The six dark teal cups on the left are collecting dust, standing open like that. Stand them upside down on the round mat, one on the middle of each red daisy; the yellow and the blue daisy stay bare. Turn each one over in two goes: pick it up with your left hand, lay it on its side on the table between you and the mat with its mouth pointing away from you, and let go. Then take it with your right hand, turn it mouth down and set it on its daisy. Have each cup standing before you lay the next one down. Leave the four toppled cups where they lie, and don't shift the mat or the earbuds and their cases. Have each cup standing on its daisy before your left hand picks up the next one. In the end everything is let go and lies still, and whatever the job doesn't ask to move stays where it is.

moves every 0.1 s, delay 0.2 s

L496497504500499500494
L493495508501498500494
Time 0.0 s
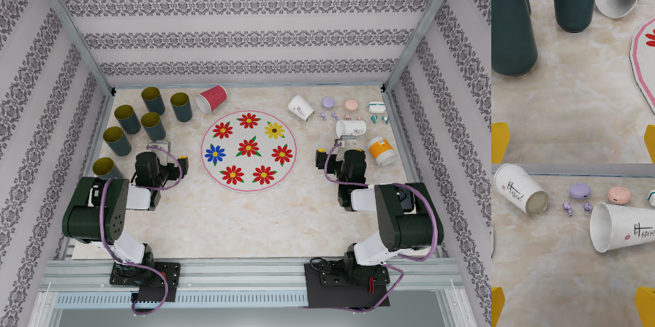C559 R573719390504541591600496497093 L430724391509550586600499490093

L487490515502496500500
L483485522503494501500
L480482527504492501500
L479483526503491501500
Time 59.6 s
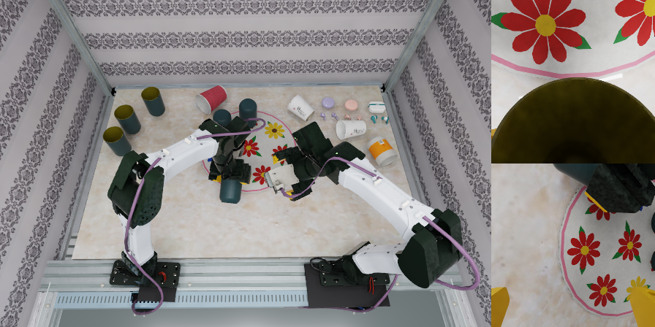C559 R527697353454586523463458583087 L487719361512599493597487482068

R509512455501485484500 L501523439476497517500
R507513457502485484500 L498525445478496516500
R506513461502485484500 L495525450480496515500
R504516464503485483500 L490525460483496513500
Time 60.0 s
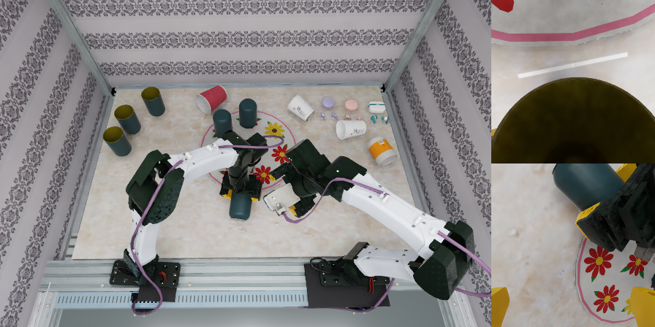C559 R526697341459589521447458573087 L494726349505598479598491483068

R502517468503486483500 L486527468487497512500
R499519471504486483500 L484524474489497510500
R497521475505486482500 L482523474490498510500
R494525479505487481500 L481522473489498510500
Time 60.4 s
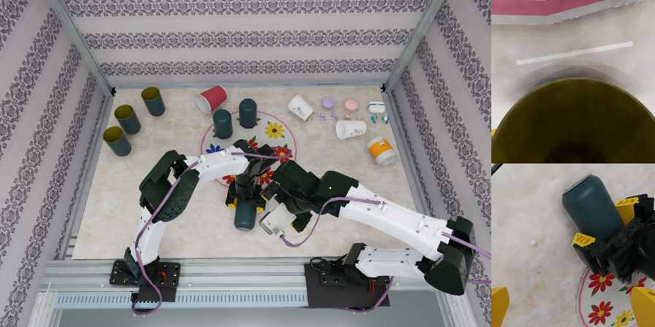C559 R522699331464591520431460560087 L496732344502596473599494484068

R491526482506487480500 L480521473489498511500
R487524487508488481500 L480518472489498512525
R482520490509488483500 L479515472489499512525
R477515495511488486500 L478503472490499512516
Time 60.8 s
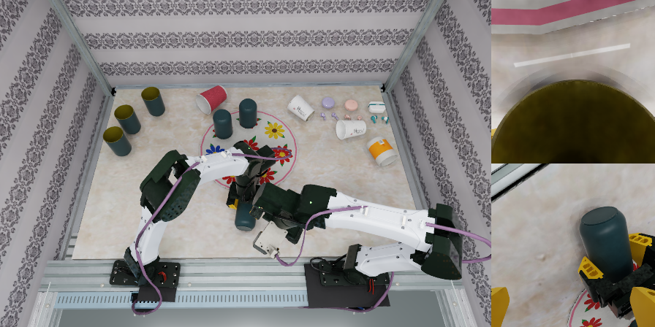C559 R518706324474595519416468545087 L497734344503596474599492485072

R473512498512488488500 L477487472492498511500
R474511501512488489500 L478472475499498511500
R477510502511489489500 L478458478505497510500
R483507503509491491500 L478453483508497509500
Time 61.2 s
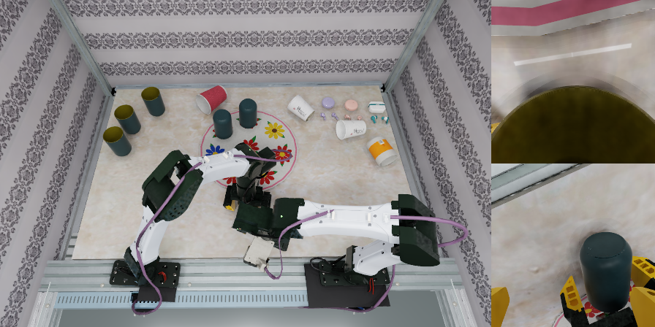C559 R510712321485596524408477531087 L497736343502596473599494486091

R486506504509492491500 L474449490510497508500
R488505504509493491500 L468453495511496510500
R488507504509493490500 L466453498512496511500
R492505503507494491500 L470461497509497511500
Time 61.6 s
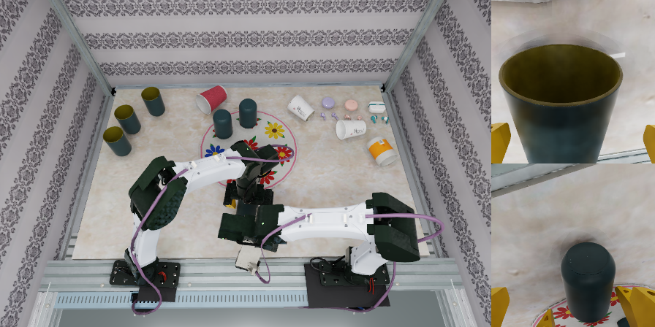C559 R504715321488594531404481522087 L498724342505598483599493487091

R495504506507495491500 L468460503510497509500
R496503508507495491500 L465460509511497509500
R495504510507495490500 L460457513514497509500
R497504508506495490500 L463461511512497508500
